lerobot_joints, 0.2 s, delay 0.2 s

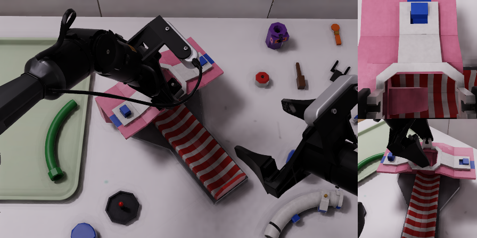R joints 20 59 -32 68 25 -79, 249 -122 250, 58 66 -48, 73 -68 -5, 100. L joints -28 110 -79 -21 35 38, 395 39 146, 31 -41 -86, -78 -62 1, 78. Camera -28 -8 864, 43 2 -90, 2 -100 -1
{"right_j1.pos": 19.7, "right_j2.pos": 59.0, "right_j3.pos": -31.5, "right_j4.pos": 67.5, "right_j5.pos": 25.1, "right_j6.pos": -78.8, "right_grip.pos": 100, "left_j1.pos": -28.1, "left_j2.pos": 110.5, "left_j3.pos": -78.7, "left_j4.pos": -21.4, "left_j5.pos": 35.1, "left_j6.pos": 37.9, "left_grip.pos": 78}

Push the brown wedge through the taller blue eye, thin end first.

{"right_j1.pos": 19.7, "right_j2.pos": 59.0, "right_j3.pos": -31.5, "right_j4.pos": 67.5, "right_j5.pos": 25.1, "right_j6.pos": -78.8, "right_grip.pos": 100, "left_j1.pos": -27.6, "left_j2.pos": 109.1, "left_j3.pos": -78.3, "left_j4.pos": -21.2, "left_j5.pos": 36.2, "left_j6.pos": 37.9, "left_grip.pos": 93}
